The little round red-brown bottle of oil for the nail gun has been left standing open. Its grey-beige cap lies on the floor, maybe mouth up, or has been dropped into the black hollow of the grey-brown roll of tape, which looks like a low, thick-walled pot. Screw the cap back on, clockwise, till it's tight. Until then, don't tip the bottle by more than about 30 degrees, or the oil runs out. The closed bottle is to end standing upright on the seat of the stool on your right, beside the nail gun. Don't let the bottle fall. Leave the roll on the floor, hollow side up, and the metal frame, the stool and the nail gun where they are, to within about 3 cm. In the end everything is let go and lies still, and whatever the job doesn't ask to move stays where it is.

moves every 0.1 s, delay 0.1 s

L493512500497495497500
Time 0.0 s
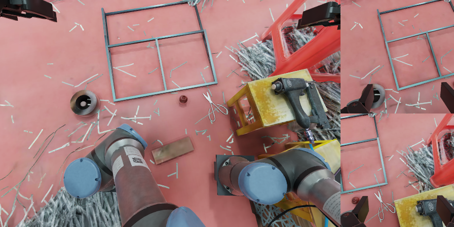C576 R587585326501588547600500500087 L422583329503588548600499496087

L487523499495490493500
L475544498491481487495
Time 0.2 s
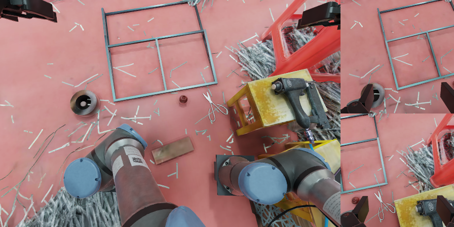C576 R587585326501588547600500500087 L421585329503588547600497499087

L469555498488476483495
L464563498486473481492
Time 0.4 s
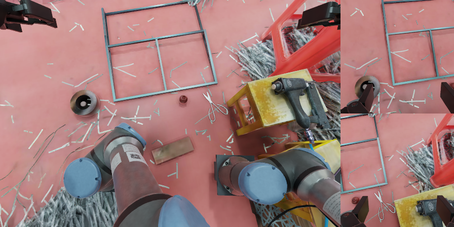C576 R587585326501588547600500500087 L417593329505591542599489512085

L464563498486473481500
L465563497486473482494
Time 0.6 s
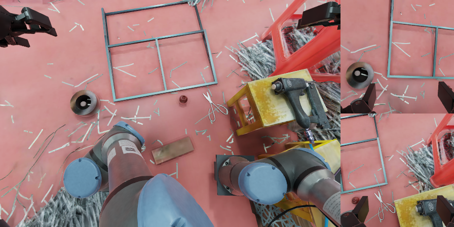C576 R587585326501588547600500500087 L410605329510593535593479530081

L465563497486473482500
L465562497486473481494
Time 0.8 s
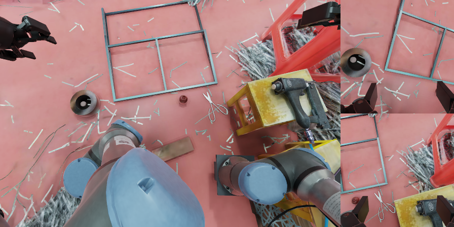C576 R587585326501588547600500500087 L404617328515594529583472548078

L465562498486472481500
L465562498486472481494
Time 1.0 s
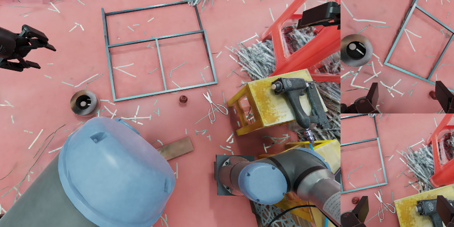C576 R587585326501588547600500500087 L397628328522595524570467564075

L465563498486473481500
L465563498487473481494
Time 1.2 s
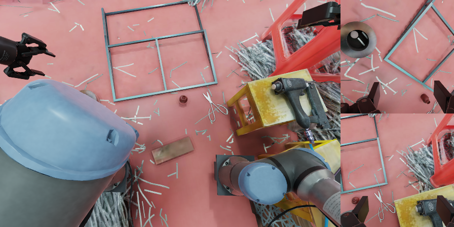C576 R587585326501588547600500500087 L391639327530593520553466578072

L466562498487473481500
L465561499486473482494
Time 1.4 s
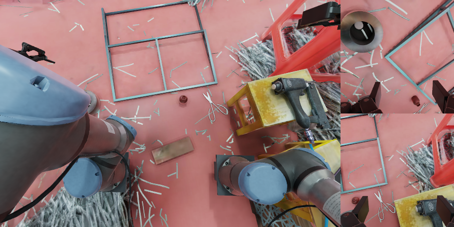C576 R587585326501588547600500500087 L384651327538591518534468588069

L464561499486473481500
L464562499486473481494
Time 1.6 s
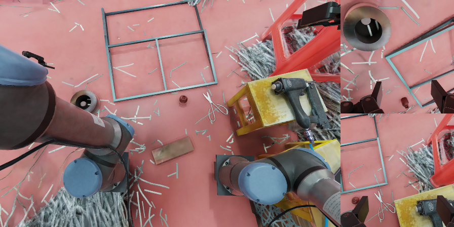C576 R587585326501588547600500500087 L378662327546587517515473595066

L465561498487472481500
L470561499487475483495
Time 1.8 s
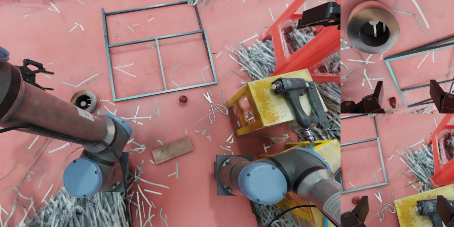C576 R587585326501588547600500500087 L372674326553583518495481598062

L474559501488477484500
L489557504491484489500
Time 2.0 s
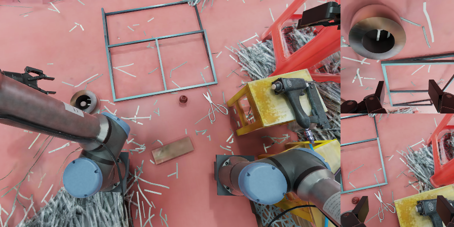C576 R587585326501588547600500500087 L366685326559578521477491597060

L502554506494488492500
L515546508498495497500
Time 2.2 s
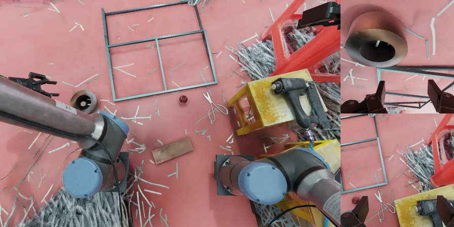C576 R587585326501588547600500500087 L364695327562575523467498594059

L520541508
L518528506
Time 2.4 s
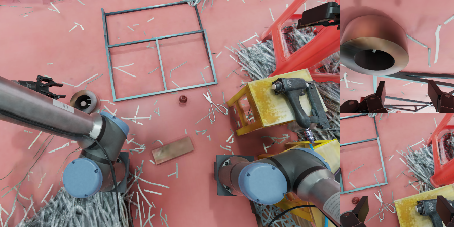C576 R587585326501588547600500500087 L367704328562574524464500593059

L513519504
L506508502
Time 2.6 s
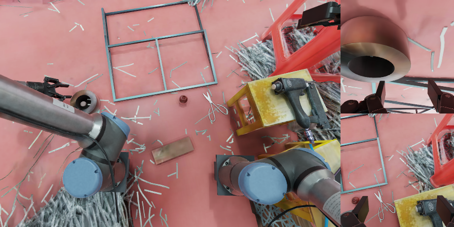C576 R587585326501588547600500500087 L370709329562574524464500593059

L503504501
hold
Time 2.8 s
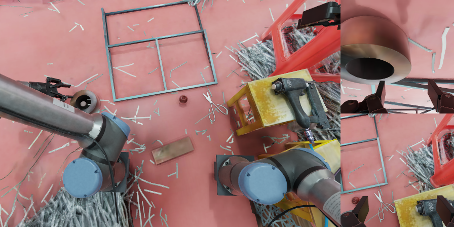C576 R587585326501588547600500500087 L371710330562574524464500593059

hold
L505509500
L509517500
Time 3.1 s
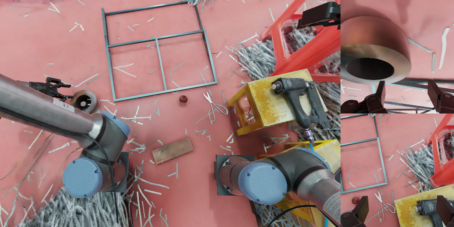C576 R587585326501588547600500500087 L371710330562574524464500593059

L514525502
L516526504
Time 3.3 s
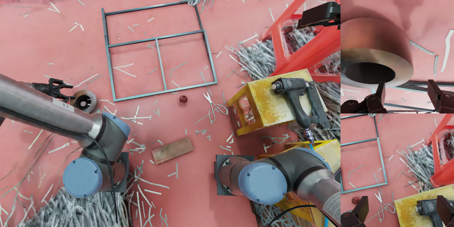C576 R587585326501588547600500500087 L373714330562574524464500593059

L518524505
L517520505
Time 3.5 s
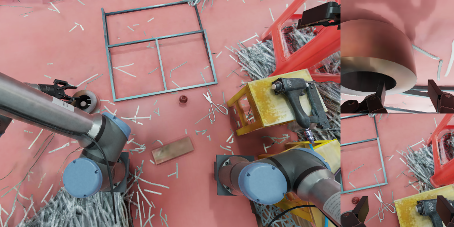C576 R587585326501588547600500500087 L376719331562574524464500593059

L512514504
L508509503
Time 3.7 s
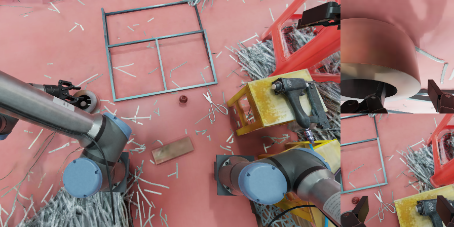C576 R587585326501588547600500500087 L379722332563574524464500593059

L503504502
L502502501
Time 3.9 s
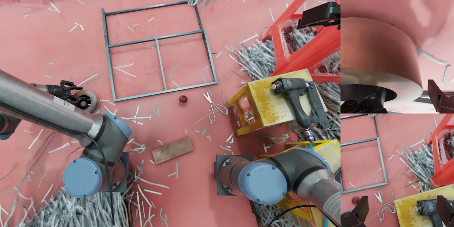C576 R587585326501588547600500500087 L380724332563574524464500593059

hold
hold
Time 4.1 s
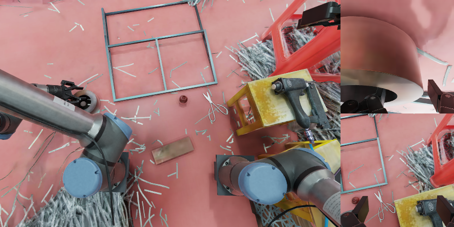C576 R587585326501588547600500500087 L380724332563574524464500593059

hold
L500500500500500500460
L500500500500500500460
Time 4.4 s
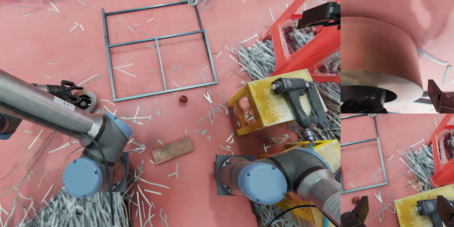C576 R587585326501588547600500500087 L380724332563574524464500593059

L500500500500500500460
L500500500500500500460
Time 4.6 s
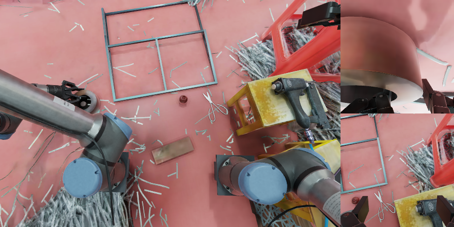C576 R587585326501588547600500500087 L380724332563574524464500593039

L500500500500500500464
L500500500500500500464
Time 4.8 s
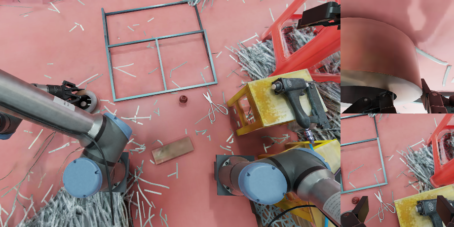C576 R587585326501588547600500500087 L380724332563574524464500593036

L500500500500500500464
hold
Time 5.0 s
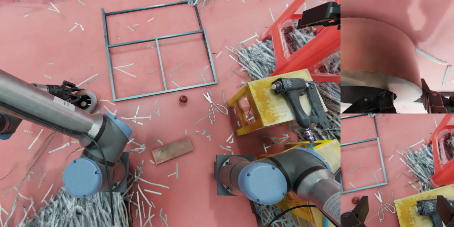C576 R587585326501588547600500500087 L380724332563574524464500593036

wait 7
L500493500
L500487500
L502472500499499501490
L505462500
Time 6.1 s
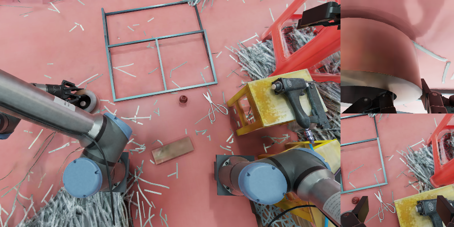C576 R587585326501588547600500500087 L380721332563574524464500593036

L523464498497496507490
L539473496495494511490
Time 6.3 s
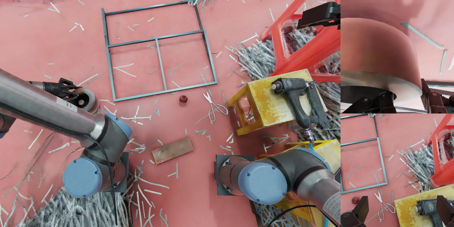C576 R587585326501588547600500500087 L382714332561575524463501593036

L556482493492491516490
L559485493491490517490
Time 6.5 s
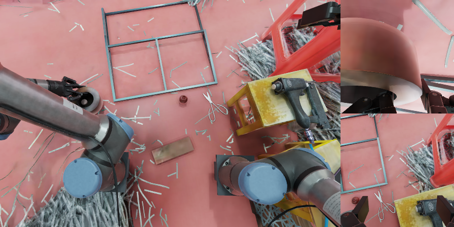C576 R587585326501588547600500500087 L390710331554581524459501591036

L563489490490490519490
L560491489489491520490
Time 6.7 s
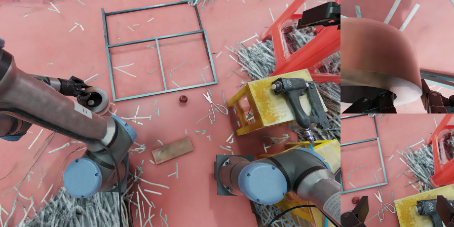C576 R587585326501588547600500500087 L402708330543588521453502588036

L557494484488492521490
L555496482486492522490
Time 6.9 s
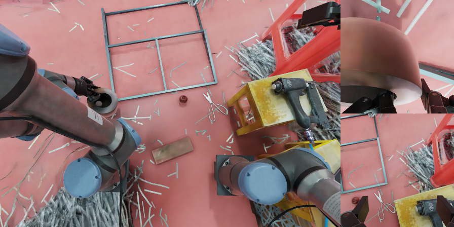C576 R587585326501588547600500500087 L413706327530594517448502585036

L552499478484493524490
L551500477483494525490
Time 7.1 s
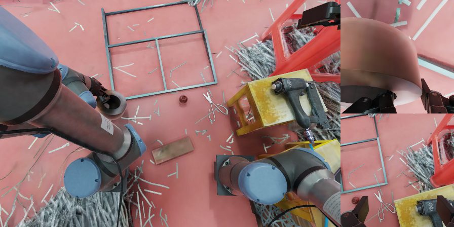C576 R587585326501588547600500500087 L423706324516598508443502582036

L546502477483495525490
L543503479483495524490
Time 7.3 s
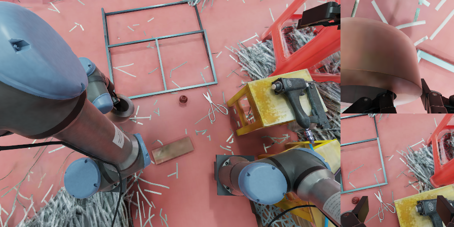C576 R587585326501588547600500500087 L432706319500600497440502580036

L537506483482496524490
L534508484482497524490
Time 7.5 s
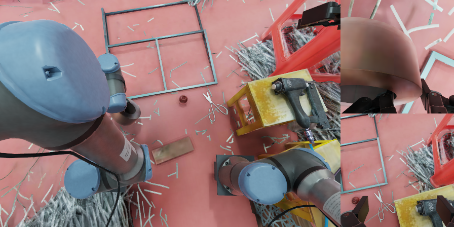C576 R587585326501588547600500500087 L440707315485598486437502578036

L527511489482498524490
L524513491482498523490
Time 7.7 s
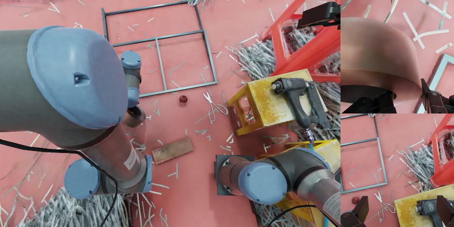C576 R587585326501588547600500500087 L446709313470592474436501576036

L519514494482499522490
L518513494482499521490
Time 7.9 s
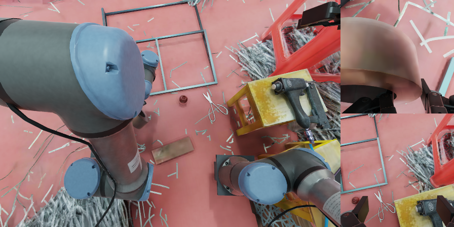C576 R587585326501588547600500500087 L451711311458583463435501576036

L514511497483500520490
L512509499484500519490
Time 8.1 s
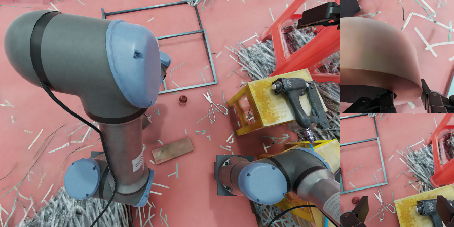C576 R587585326501588547600500500087 L454714310448572454434501575036

L508506501485500518490
L507503503486500517490
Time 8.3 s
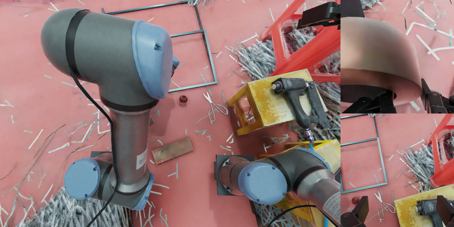C576 R587585326501588547600500500087 L456715310440560447434500575036

L505501504486500516490
L504501504487500515490
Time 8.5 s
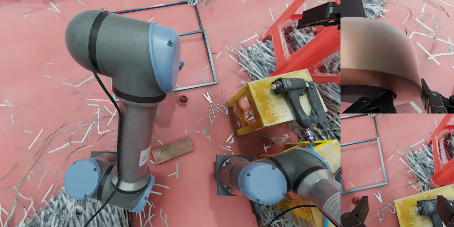C576 R587585326501588547600500500087 L457716310434548442434500575036

L503502503487500515490
L504502503488501514490
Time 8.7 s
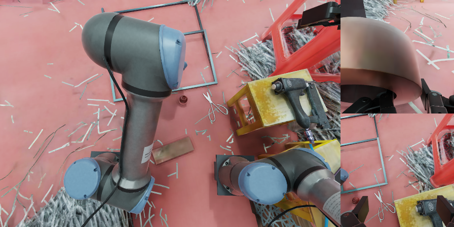C576 R587585326501588547600500500087 L458716311430536438434500575036

L504502503488501514490
L504501504489500513490
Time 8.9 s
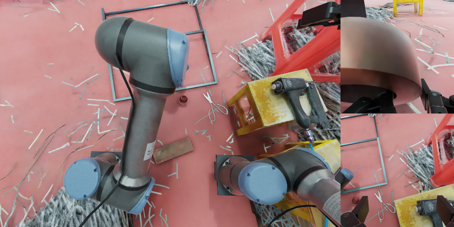C576 R587585326501588547600500500087 L459716312427525436434500575036

L502501503491500510490
L502501502494500506490
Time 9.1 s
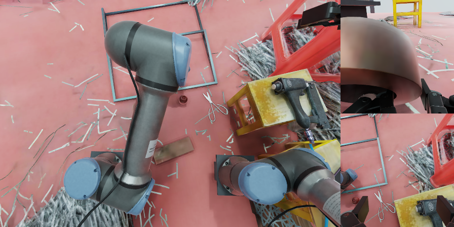C576 R587585326501588547600500500087 L459717312425514435434500575036

L500500500497500503490
hold
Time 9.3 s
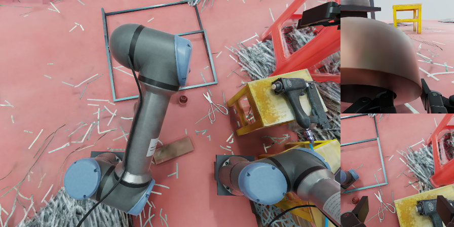C576 R587585326501588547600500500087 L459717313425510435434500575036

hold
hold
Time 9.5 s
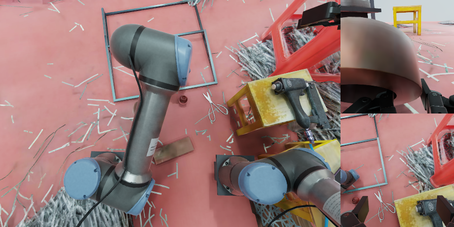C576 R587585326501588547600500500087 L459717313425509434434500575036

hold
hold
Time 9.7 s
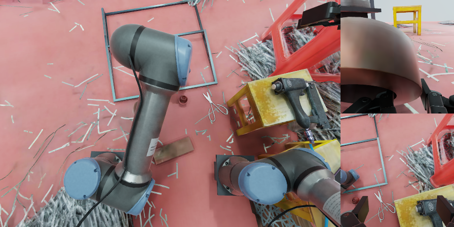C576 R587585326501588547600500500087 L459717313425509434434500575036

hold
hold
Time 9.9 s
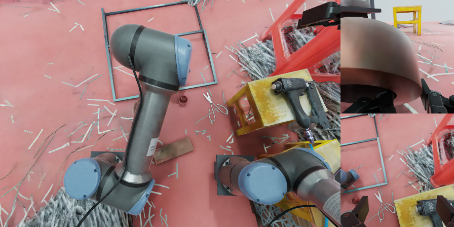C576 R587585326501588547600500500087 L459717313425508434434500575036

hold
R492509499499500500500 L499500499503500496490
R484518498498500500500 L498500498506500493490
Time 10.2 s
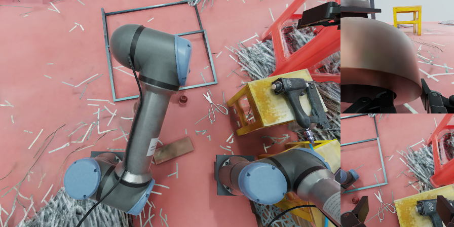C576 R587585326501588547600500499087 L459717313425509434434500575036

R470534496496500500495 L496498497513500486490
R463543495495500500495 L495496496517500481490
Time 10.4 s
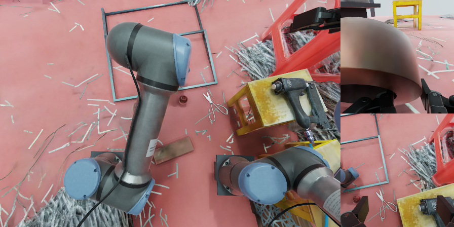C576 R583589326501589546600500499087 L459717312426516435434500575036

R457550494494499500492 L493494495521500475490
R457549494494499500500 L492494496522500474490
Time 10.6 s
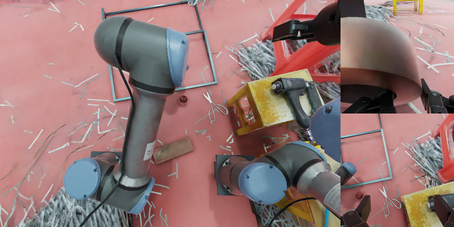C576 R576597325501591542600500500082 L458717311429533438434500575036

R457549494494500500495 L489492499523500474490
R457550494494500500500 L487490500523500475490
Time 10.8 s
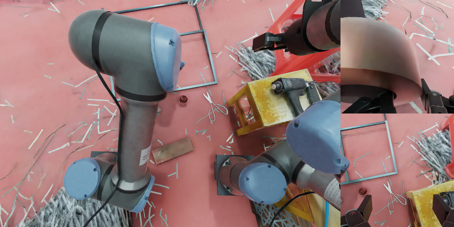C576 R568606324500592539600500500079 L456716310437553444434500575036

R457550494494500500495 L484486503522501474490
R457549494494500500500 L482483505522501474490
